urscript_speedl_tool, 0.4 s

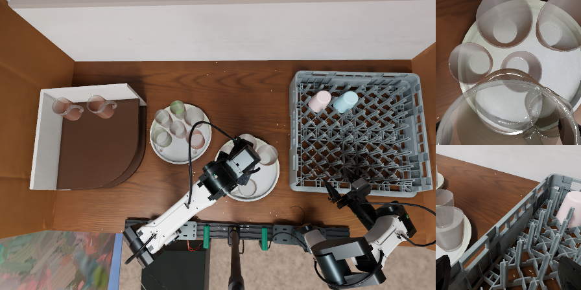R 343 835 58, -47 25 84, 87 0 49, 72. L 11 814 100, 16 94 30, 90 -2 -44, 71. Camera 1042, -6 98 20, 100 6 0

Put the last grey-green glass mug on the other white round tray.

speedl(in_tool([0.000, 0.000, 0.000, 0.00, 0.00, 0.00]), a=5) # right
rq_move(65) # right
speedl(in_tool([0.029, 0.217, 0.070, -0.16, -0.02, 0.42]), a=5) # left
rq_move(96) # left
